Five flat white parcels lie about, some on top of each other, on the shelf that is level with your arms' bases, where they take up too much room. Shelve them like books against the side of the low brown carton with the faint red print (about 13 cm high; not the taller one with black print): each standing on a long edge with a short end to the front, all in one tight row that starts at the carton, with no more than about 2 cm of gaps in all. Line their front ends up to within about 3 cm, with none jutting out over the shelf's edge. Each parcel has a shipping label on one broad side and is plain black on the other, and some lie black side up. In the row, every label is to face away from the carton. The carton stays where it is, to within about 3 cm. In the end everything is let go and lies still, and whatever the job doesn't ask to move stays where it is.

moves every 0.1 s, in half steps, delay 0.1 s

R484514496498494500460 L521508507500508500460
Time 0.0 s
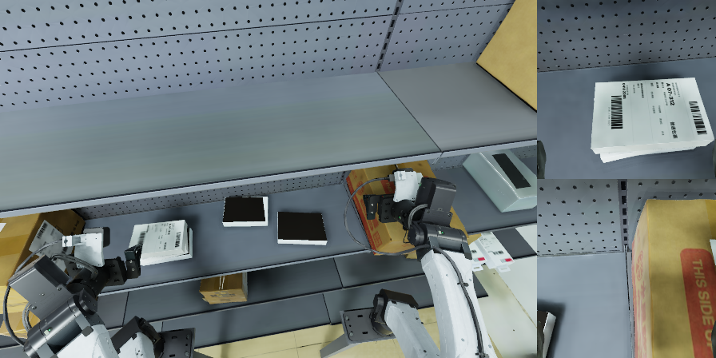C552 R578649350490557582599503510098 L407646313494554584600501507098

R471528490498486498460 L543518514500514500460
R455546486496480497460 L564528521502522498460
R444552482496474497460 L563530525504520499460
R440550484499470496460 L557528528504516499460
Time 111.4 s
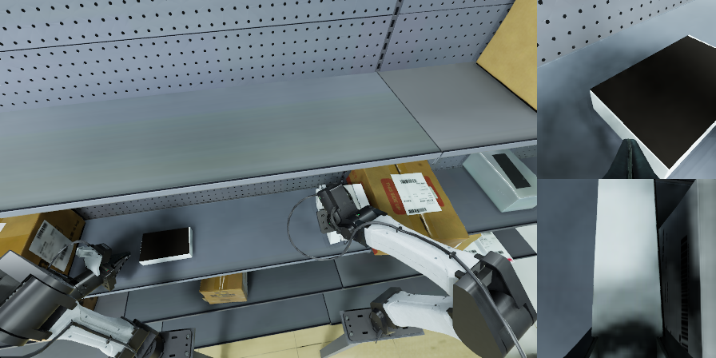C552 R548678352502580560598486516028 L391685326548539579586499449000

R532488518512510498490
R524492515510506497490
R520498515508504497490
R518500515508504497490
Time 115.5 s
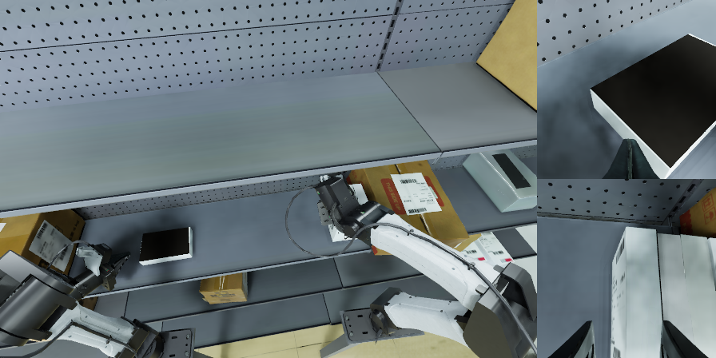C552 R546664353508571570597479510039 L390686326547540579586499449000

R416492497510490513500
R402492495510484517500
R390492495509480521500
R385492497509478523500
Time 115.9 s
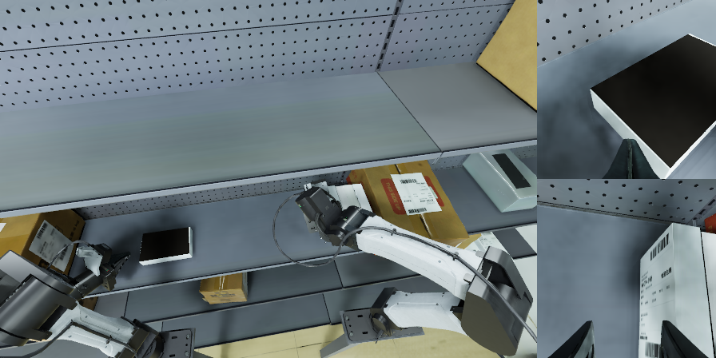C552 R536667350505570571596477516039 L390686326547540579586499449000

R381492496509476525500
R379490496509476525500
R376490493506474527500
R374490493506474527500
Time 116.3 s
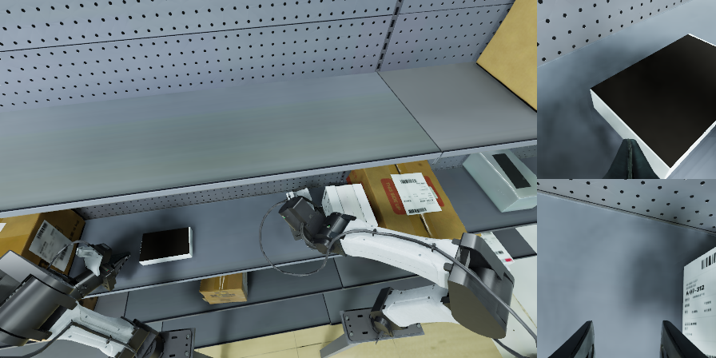C552 R523671348495569572594478527039 L390686326547540579586499449000

R372490491504472529500
R368492488502470529500
R367492484502468529500
R363492482501466526500
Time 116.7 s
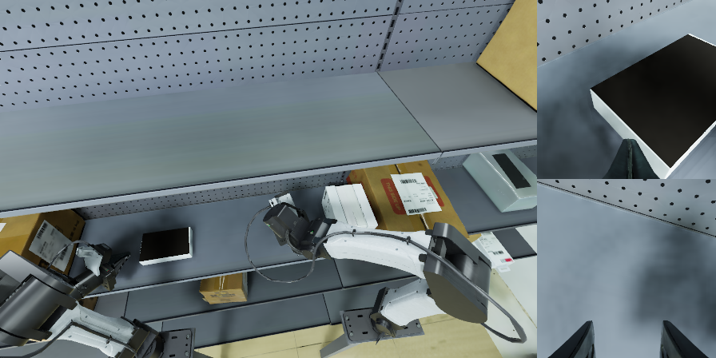C552 R510674347485568572591482536039 L390686326547540579586499449000

R363492480501464526500
R363490480501464526500
R364492478501464526500
R362492475499464526500
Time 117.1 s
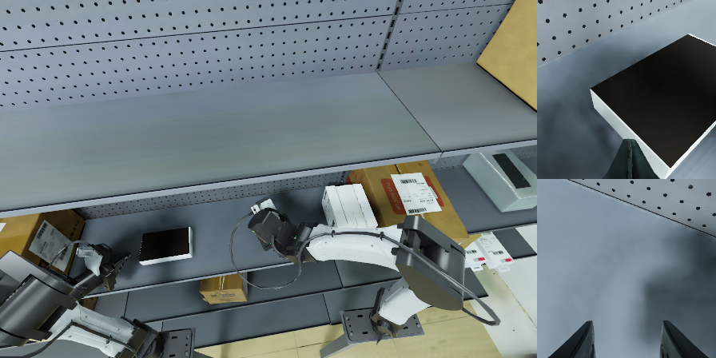C552 R496677345474568569587485548039 L390686326547540579586499449000

R362492473499462526500
R363490471499462526500
R363490469499462526500
R363490469499462524500
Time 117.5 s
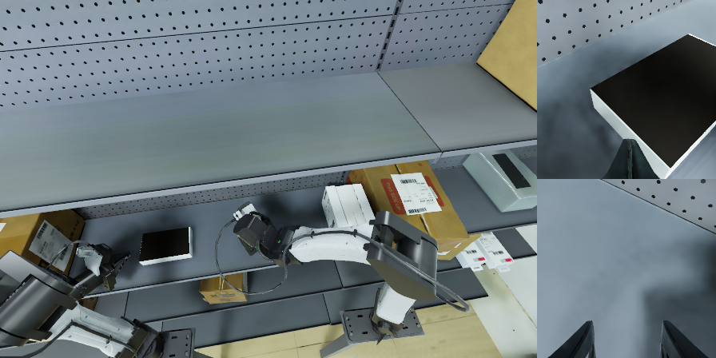C552 R481681343463567564580488559039 L390686326547540579586499449000

R363492468499462524500
R365492466499460524500
R366492462499460524500
R370490462499460524500
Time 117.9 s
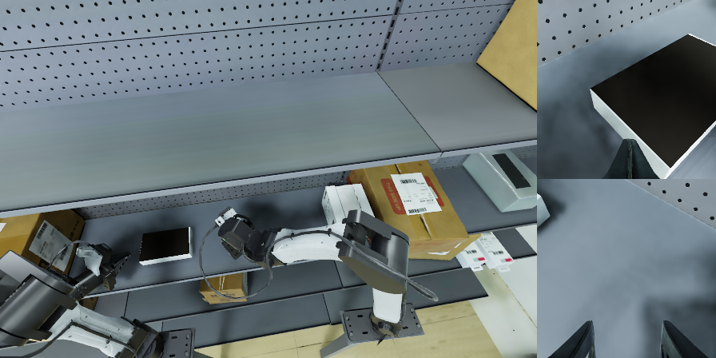C552 R467684341453566558572491569039 L390686326547540579586499449000

R376488461499464524500
R388486463499466522500
R402484465497470520500
R414482466497472520500
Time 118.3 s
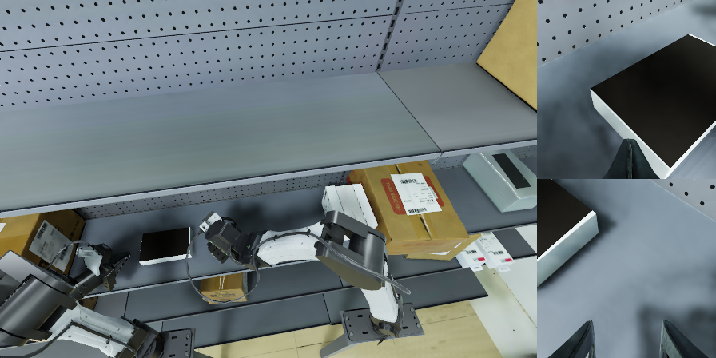C552 R454687338444564552564494576039 L390686326547540579586499449000

R423480470497474520500
R430482468498476518500
R434482469498478518500
R436482469498480516500
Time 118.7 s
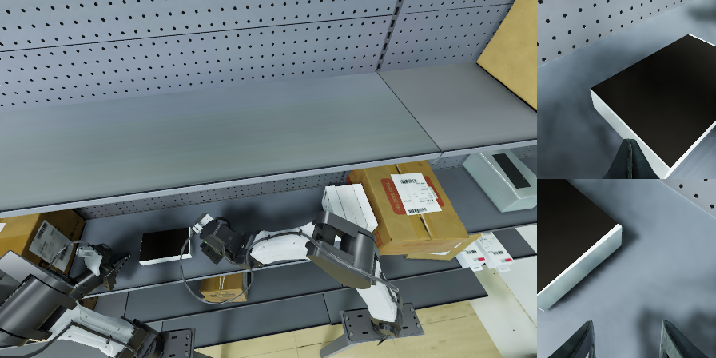C552 R449688338440564549560495580039 L390686326547540579586499449000

R438480467498480516500
R439480470498480516500
R444482468498480516500
R449484471496482516500
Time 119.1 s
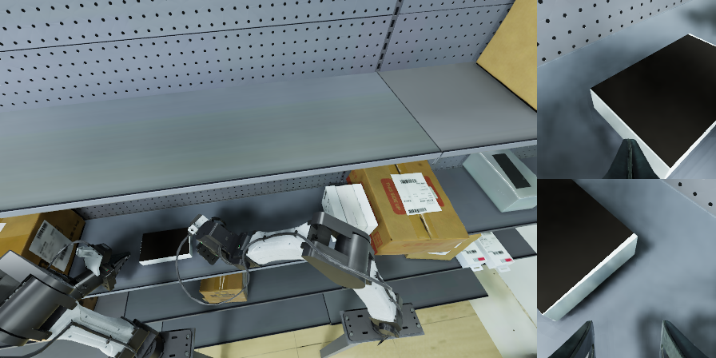C552 R446688337438563547557496582039 L390686326547540579586499449000

R453482472496484516500
R455480472498484516500
R457478474498486516500
R457478474498486516500
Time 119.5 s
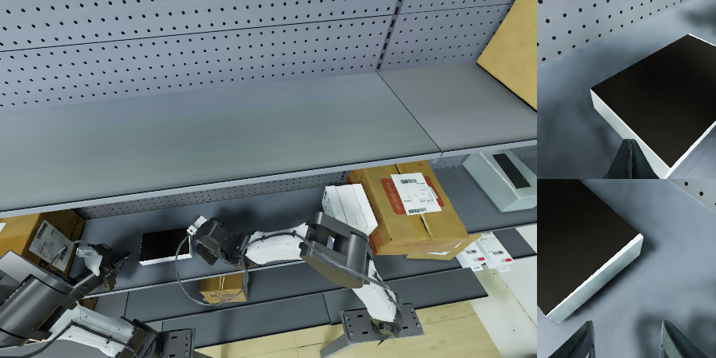C552 R445689337437563546557496582039 L390686326547540579586499449000

R459478474498486516500
R465480477498488514500
R476486485499490510500
R487492492499494504500
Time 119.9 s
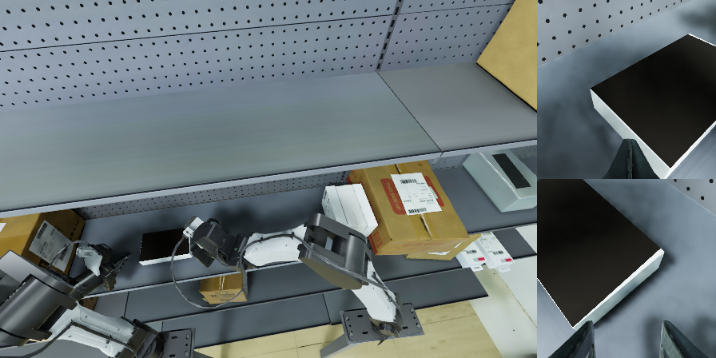C552 R441686334432560543553499585039 L390686326547540579586499449000

R496498499
hold
R504504503
R504504503
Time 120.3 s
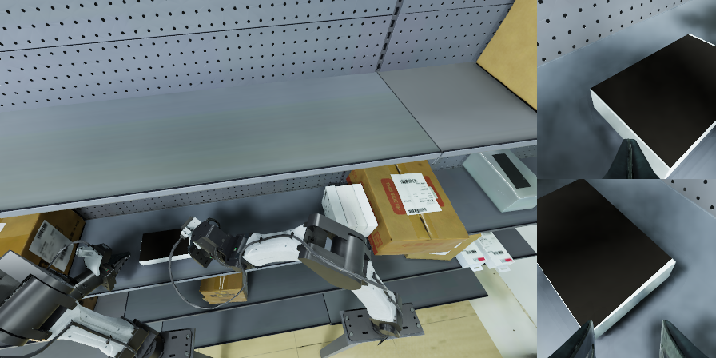C552 R439685333430559541551500586039 L390686326547540579586499449000

R504504503
R504504503
R504502503
R504502503
R504502503
R504502501
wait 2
R502516500498502500460 L500514500
R504530501498502500460 L502530500
R502542500500500500483 L504542503
R502544500 L506544501
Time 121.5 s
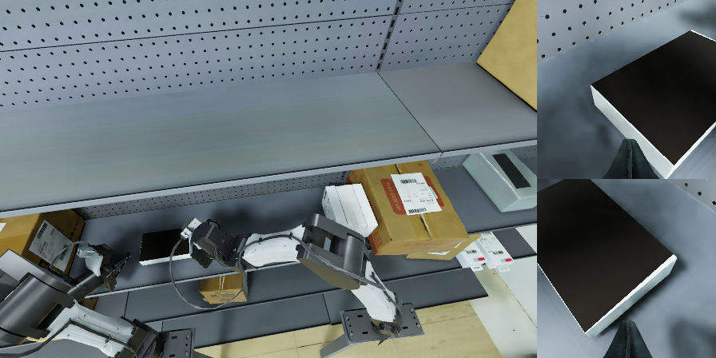C552 R439687333431559541551500586000 L390688326548540579586499449000

R502540500 L506538501
R502532500 L504532503
R500524500 L506526503
R500518498 L506520501
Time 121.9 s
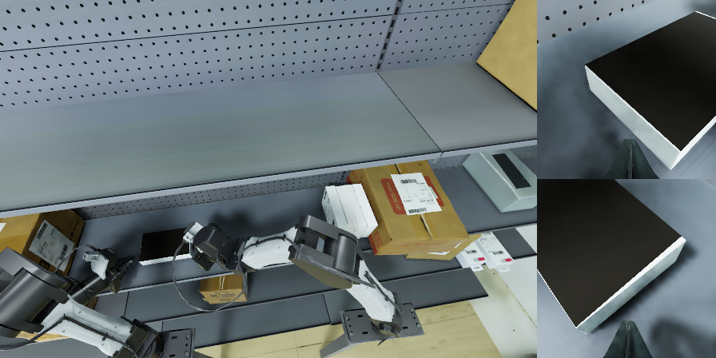C552 R439693333431560541551500586000 L390694326547540579586500449000

R498520498 L508518501
R498520498 L512518502
R498522498 L514520500
R498518498 L514516500
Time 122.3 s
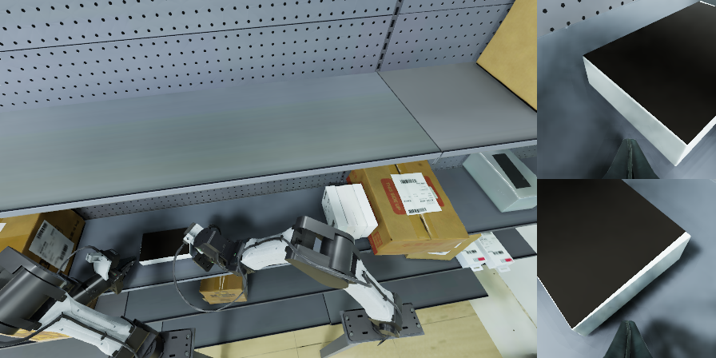C552 R439695334431560541551500586000 L391696326547540579586501449000

R498510500 L508510501
L508506501
L508504499
L508504499
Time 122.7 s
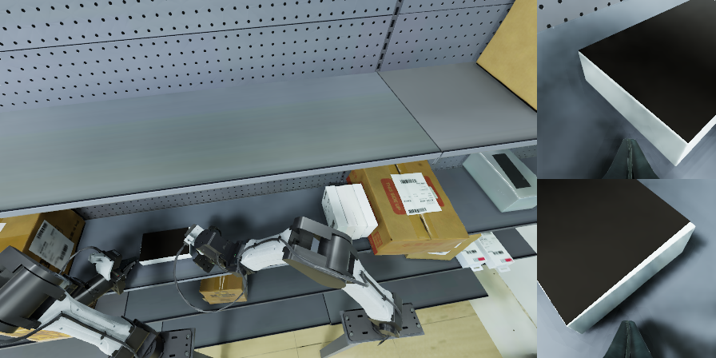C552 R439697334431560541551500586000 L391697326546540579586501449000

L510504497
L508504499
L506502499
R503504496
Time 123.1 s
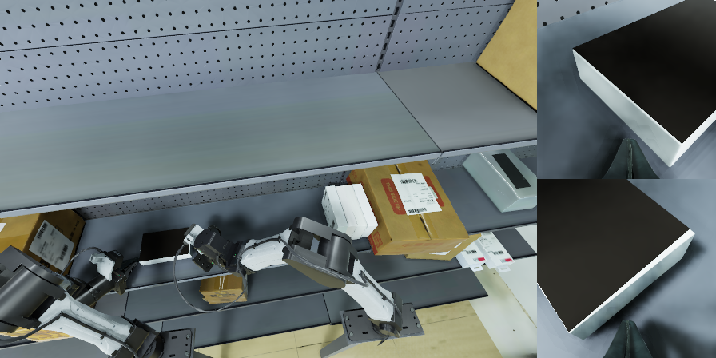C552 R438696334430559541551500586000 L392698326547540579586500449000

R504506497
R504506499
R502504498
hold
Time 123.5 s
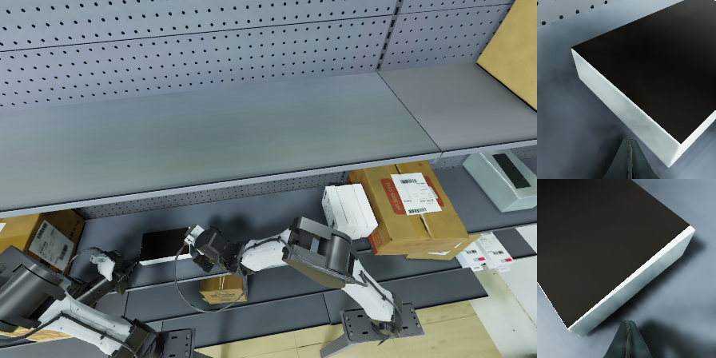C552 R438697334430559541551500586000 L392698326547540579586499449000

hold
R494500497 L504498501
R490500497 L510498503
R478500495 L518498504
R468494496 L523494507
R452486496499498508500 L525492509500500500500
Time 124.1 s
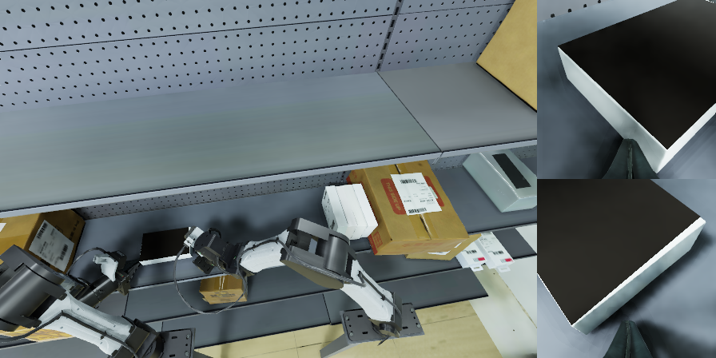C552 R437699333431559541550500586000 L395699326548539578586497449000

R446484495498494516500 L527492510499502494500
R447482491498490518500 L527494508497502490500
R446480485497486520500 L534496503494504485500
R451468475495484520500 L539490495494504483500
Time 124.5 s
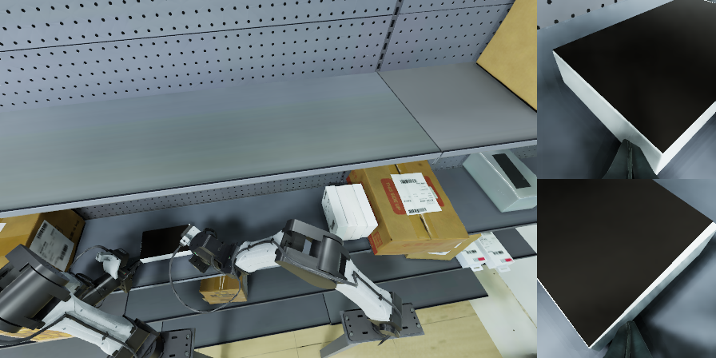C552 R435699335431558544553498585000 L395698328546539580587500450000

R452458465495482520500 L542486489494506483500
R453434459497482520500 L542472485496506483500
R451412457497482522500 L542458485496506481500
R458374454497482522500 L539430483496506481500
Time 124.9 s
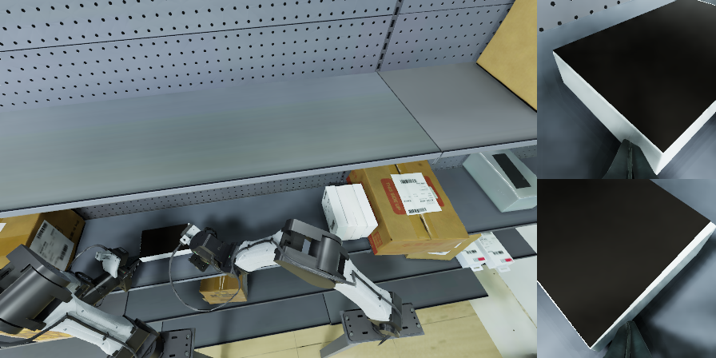C552 R434699336431558544553499585000 L395697328545540580587501450000

R462336453497482522500 L533408482496506481500
R458338454497482524500 L530426484496504481500
R453350461500484528500 L526452487498504484500
R455348472496488528500 L526446487492502481500
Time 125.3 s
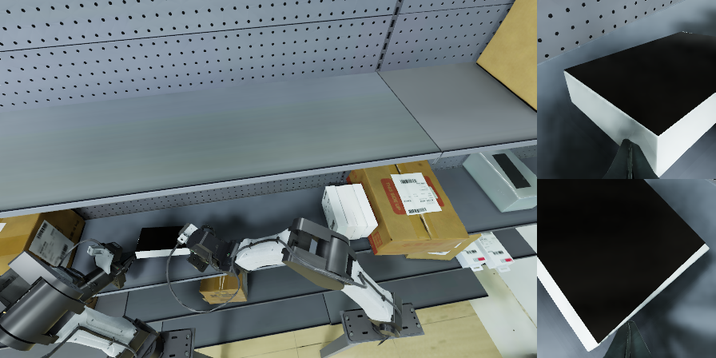C552 R435692333432560542552499586000 L395687327547540579586500449000

R457364474496488528500 L526454489492502481500
R453364476496488530500 L521458493494502485500
R457342476494488529500 L519444492490502485500
R457352478496488530500 L519452492492502485500
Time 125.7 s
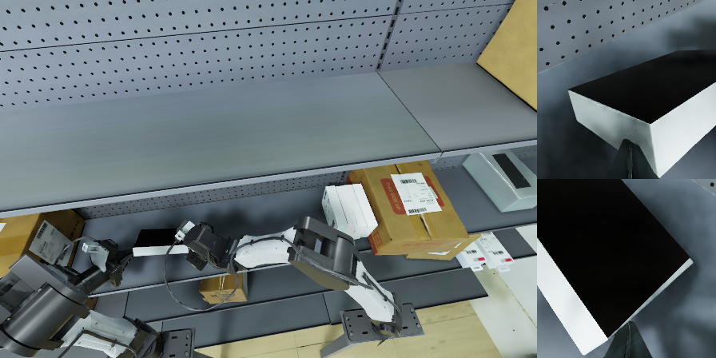C552 R436690333434563541552500585000 L396682327548540578586496449000

R457356478498488532500 L517458492493502489500
R476358487490492531500 L538464499482504485500
R493358493478494527500 L554462505468506480500
R514360500470496528500 L577464516459506478500
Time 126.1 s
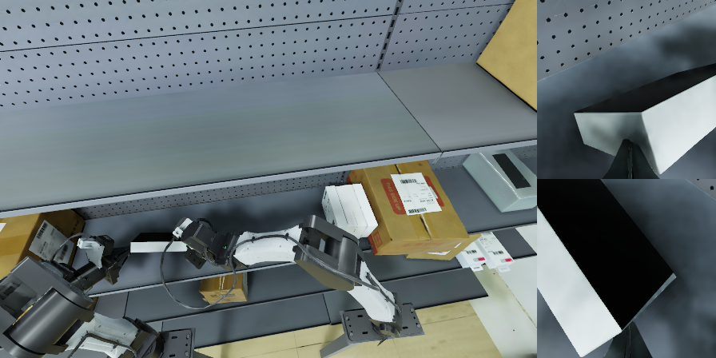C552 R437686332435565538552503585000 L397677328550541576585493448000

R528364504466498530500 L590474518449504473500
R538378499464500529500 L595492515441500470500
R540396487460496529500 L595500515439498470500
R538408475460494529500 L587504512439496474500
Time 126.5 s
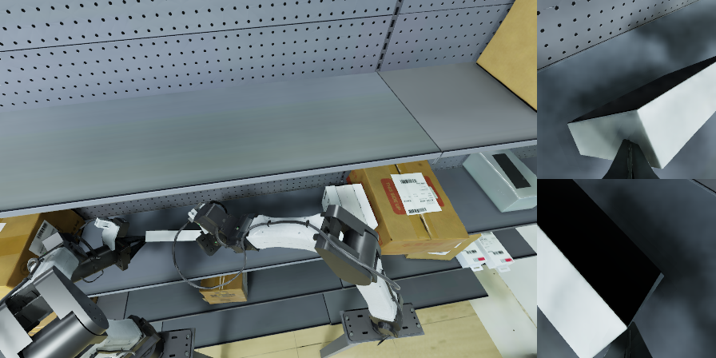C552 R449681337440573532560515579000 L409673332557551564581476446000

R536414471460494529500 L581500513442494478500
R537420467460496529500 L577498512446494481500
R537428465460496529500 L573500512448492483500
R525438465466494526500 L551502511459492488500
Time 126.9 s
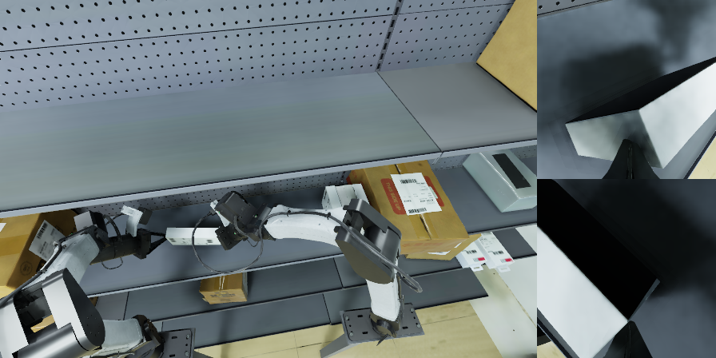C552 R463682337443579520565530570000 L423676335563561547577455455000

R512446467473494523500 L531504510471490492500
R498454469481492518500 L505502509484490500500
R497464475488494513500 L492500513495492505500
R501472480493496509500 L484504516501494508500
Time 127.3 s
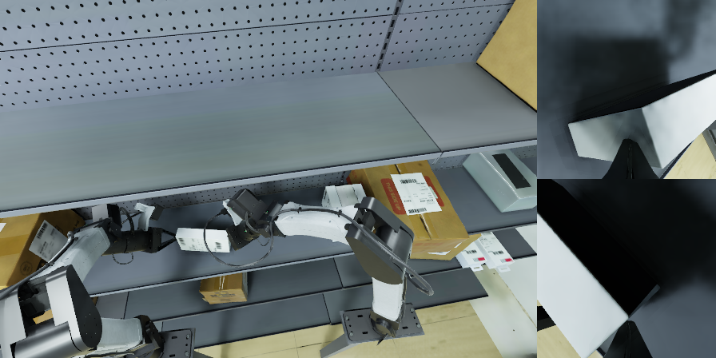C552 R468683334442581510566539564000 L428678335564566539577445467000

R508482485493496507500 L482508516503496508500
R510486487495498505500 L482510516505496509500
R509472491497496510500 L480504511505498507500
R507458495500496514500 L477500509503500504500
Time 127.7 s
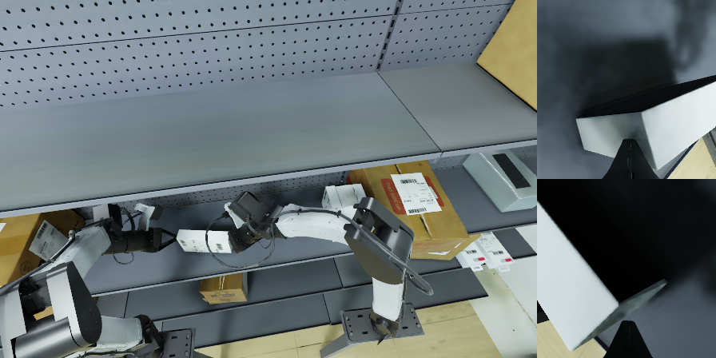C552 R470685332443582507566541563000 L427679336563567539577445469000

R504452497502498514500 L479500505
R506450497502498514500 L475494509505502505500
R510456499502498512500 L474486513509502505500
R516462500501498510500 L472484516511502506500
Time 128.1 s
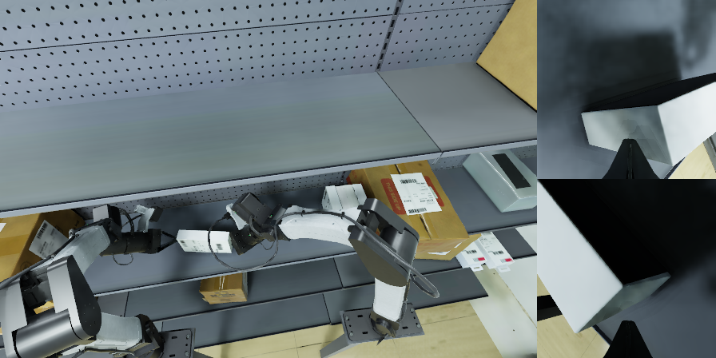C552 R471684330441580506564543564000 L426681335564567537577443470000

R520464501501498508500 L472486516509502505500
R518464500503498508500 L474486515509502505500
R510462499503496508500 L480484513509502505500
R504464499503496508500 L484484512509502505500
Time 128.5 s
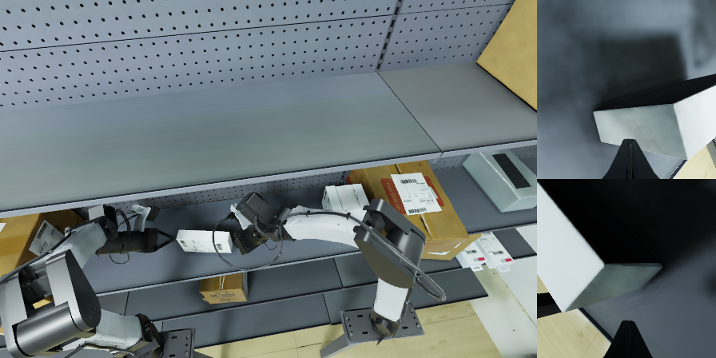C552 R473684330440580506565543563000 L423681336564568537577444470000

R502464500503496508500 L488484513509502505500
R502464502503496508500 L486484512509500505500
R502464500503496508500 L486484512509500505500
R502466500503498508500 L486484512509500505500
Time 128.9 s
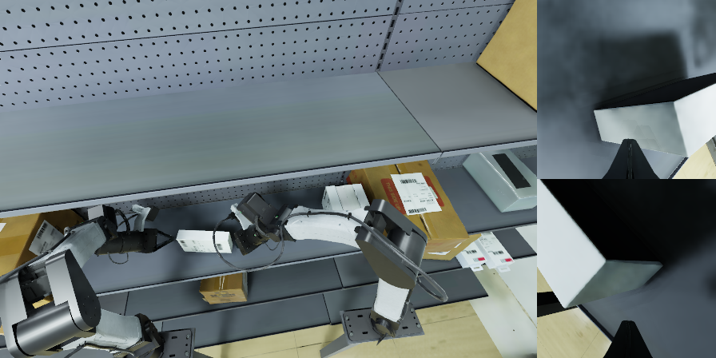C552 R473684330440580506564543564000 L423681336564568537577444470000

R502470500501498506500 L488486513510500503500
R502484500 L493490507506500503500
R502496500 L497494504
L499496504
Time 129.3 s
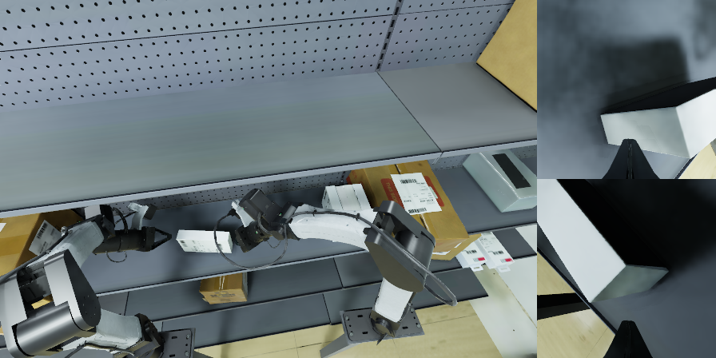C552 R474679331437577507562545565000 L422680337563568539578446468000

L500496502
L500496502
L500496502
hold
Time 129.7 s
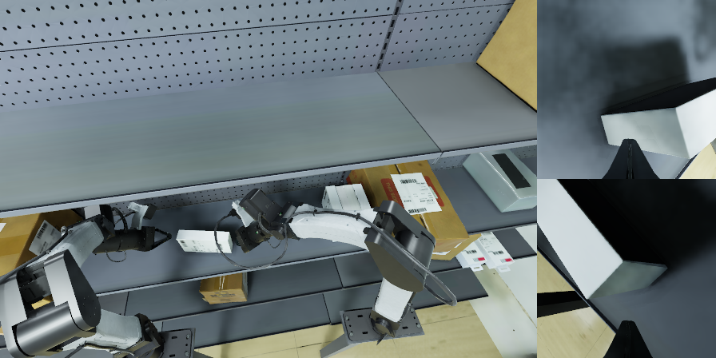C552 R474680330437578506562545565000 L421680337562568539578446468000

hold
R496498501
R496498501
R496498501
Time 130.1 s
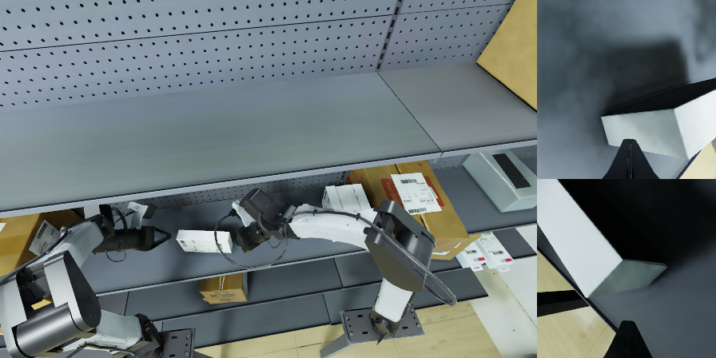C552 R474680330437578506562545564000 L421680337562568539578447468000

hold
hold
hold
hold
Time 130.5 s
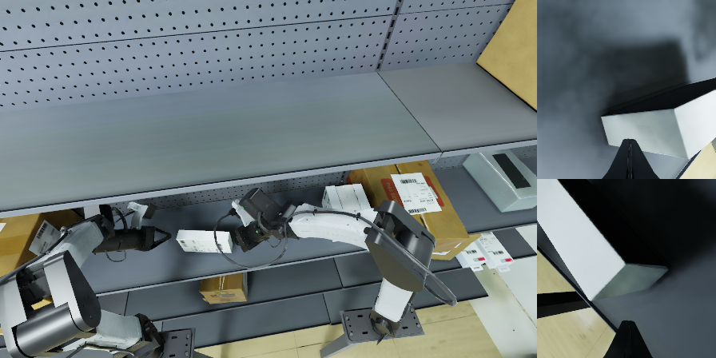C552 R474679330437577506562545565000 L421680337562568539578447468000

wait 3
R500504500510488497540
R500504500521476497540
R500504500529466496540
R502504502533462496530
R502504502535460495522
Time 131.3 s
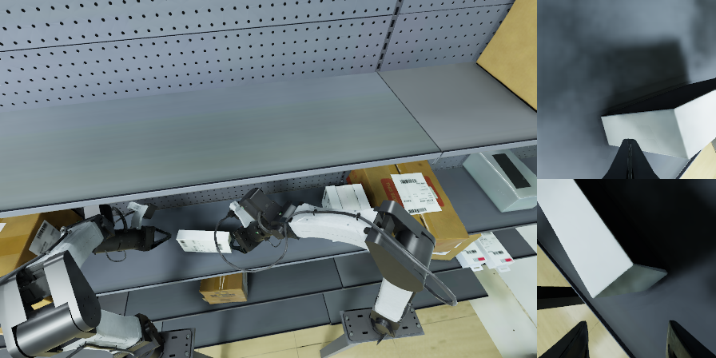C552 R474679330437577506555539574053 L421680337562568539578447468000

R502504502537458495507
R500504500537456495500
R502504502539456495500
R502504502539456495500
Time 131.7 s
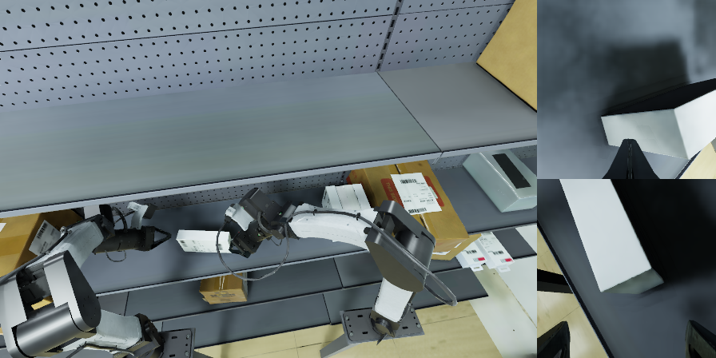C552 R474679330437578506539525588068 L421680337562568539578447468000

R502504502539456495500
R502504502537456495500
R502504502537456495500
R493502509527466498500
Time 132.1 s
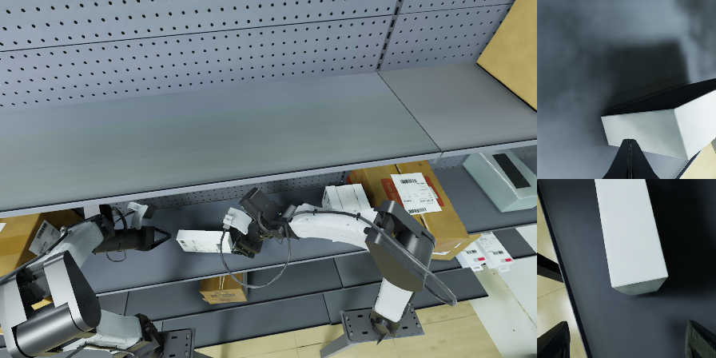C552 R474679330437578506520508598068 L421680337562568539578447468000

R486500516514476498500
R459502521504484499500
R443510519496490497500
R457516506494492497500
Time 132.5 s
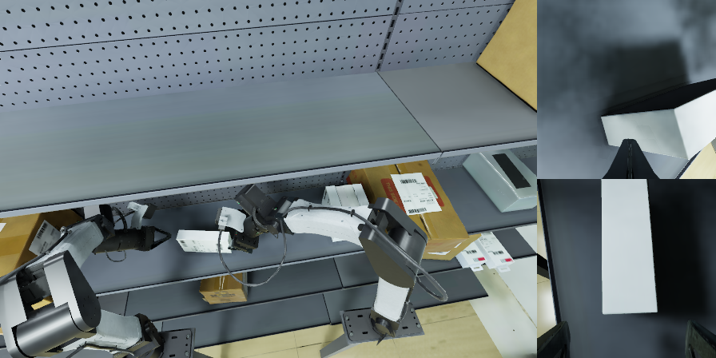C552 R469677334436577507509499600068 L421680337562568539578447468000

R462520495493494495500
R465520487493496495500
R457516486494496497500
R462518485494496497500
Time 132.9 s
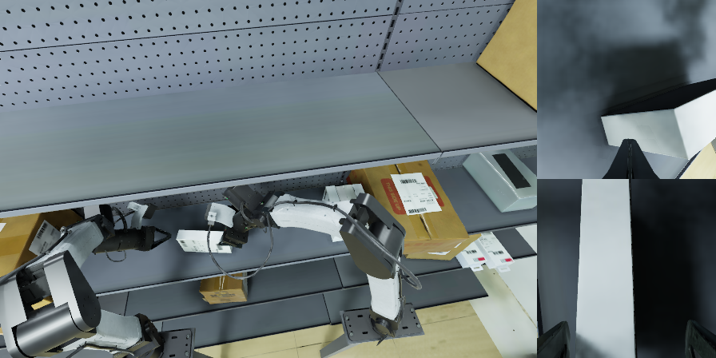C552 R462678337436577505507499600068 L421680337562568539578447468000

R473520488495498495500
R479518493495500495500
R483516492495502495500
R485518492495502495500
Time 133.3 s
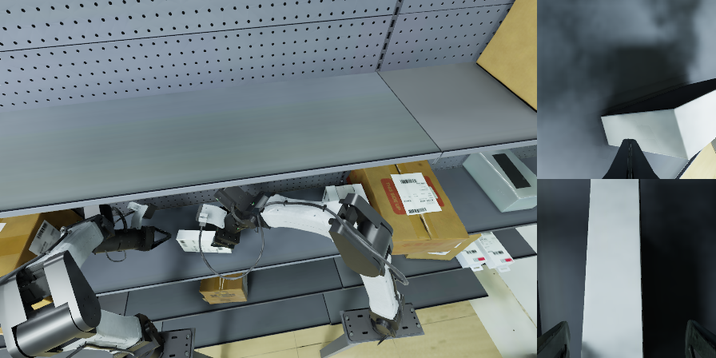C552 R456679336436576504505499600068 L421680337562568539578447468000

R485518492497502496500
R485520494497502496500
R487520494497502496500
R493518493497502496500
